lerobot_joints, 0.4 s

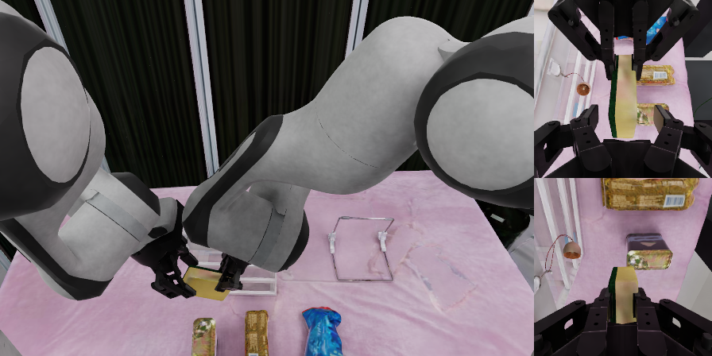R joints 19 22 25 -137 55 168 33, 386 123 226, -1 42 -91, -100 -1 0, 19. L joints -14 3 13 -155 -54 145 92, 382 185 248, 0 -46 -89, -100 -1 0, 62. Camera -80 48 940, 73 -3 -68, -5 -100 -1
{"right_j1.pos": 18.8, "right_j2.pos": 22.0, "right_j3.pos": 25.1, "right_j4.pos": -136.7, "right_j5.pos": 54.7, "right_j6.pos": 168.1, "right_j7.pos": 32.7, "right_grip.pos": 22, "left_j1.pos": -14.3, "left_j2.pos": 2.8, "left_j3.pos": 13.3, "left_j4.pos": -154.5, "left_j5.pos": -54.5, "left_j6.pos": 145.1, "left_j7.pos": 91.9, "left_grip.pos": 73}

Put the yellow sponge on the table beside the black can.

{"right_j1.pos": 18.8, "right_j2.pos": 22.0, "right_j3.pos": 25.1, "right_j4.pos": -136.7, "right_j5.pos": 54.6, "right_j6.pos": 168.1, "right_j7.pos": 32.7, "right_grip.pos": 0, "left_j1.pos": -14.6, "left_j2.pos": 4.5, "left_j3.pos": 12.7, "left_j4.pos": -154.0, "left_j5.pos": -56.7, "left_j6.pos": 145.8, "left_j7.pos": 93.5, "left_grip.pos": 26}
